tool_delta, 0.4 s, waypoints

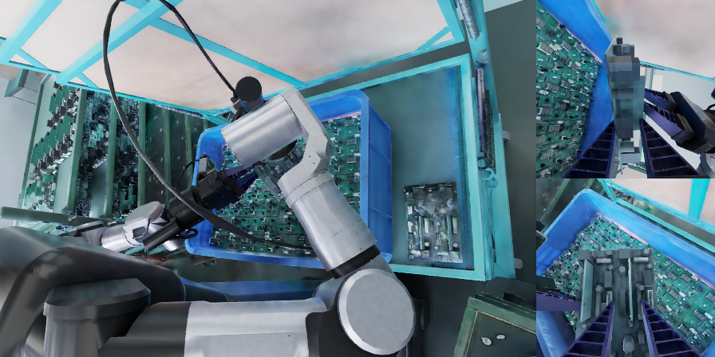R -403 533 284, -59 73 34, 73 31 61, 36. L -458 533 245, 81 31 50, 27 -95 17, 30. Camera 839, -59 75 29, 78 62 0

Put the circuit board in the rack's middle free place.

R482533350473496500501 L500501500500500500470
